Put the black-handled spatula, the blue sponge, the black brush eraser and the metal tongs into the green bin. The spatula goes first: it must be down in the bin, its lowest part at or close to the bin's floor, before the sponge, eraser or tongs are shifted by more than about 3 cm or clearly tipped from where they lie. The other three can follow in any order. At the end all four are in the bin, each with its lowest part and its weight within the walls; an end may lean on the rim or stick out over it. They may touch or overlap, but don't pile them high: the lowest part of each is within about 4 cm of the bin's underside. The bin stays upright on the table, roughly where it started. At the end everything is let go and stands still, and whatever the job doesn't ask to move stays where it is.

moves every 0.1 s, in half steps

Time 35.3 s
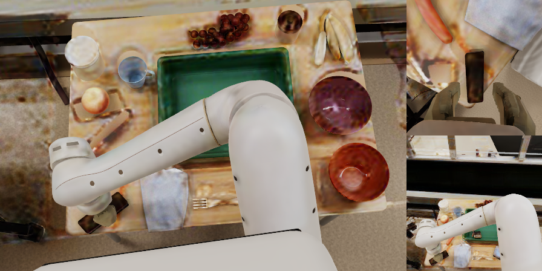C572 R439795305499600502561502421063e521678313

R499508494
R496510496500498500500
R497510494
R497510494
R495508494
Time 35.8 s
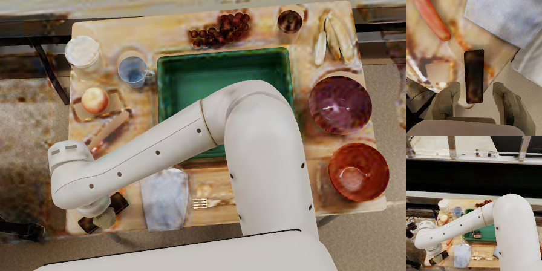C572 R438797303499600502562502421063e519680314

R495508494
R497508494500498500500
R498508496
R500504496
hold
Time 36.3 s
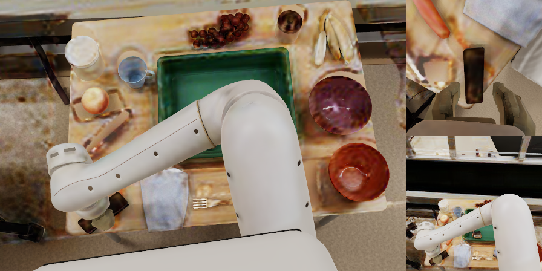C572 R437798303499600502562502422063e518681315

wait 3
R498512500
R498524500
R502532498
R502520498
R502516498
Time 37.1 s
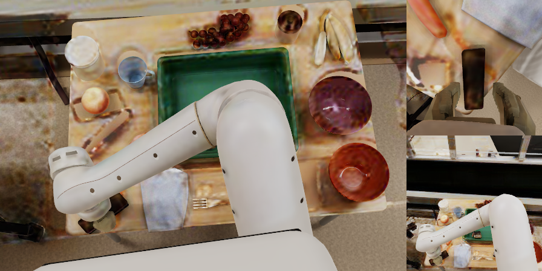C572 R437803302499600502562502422063e517684317

R500520500
R502526498
R502526498
R502520498
R502516500
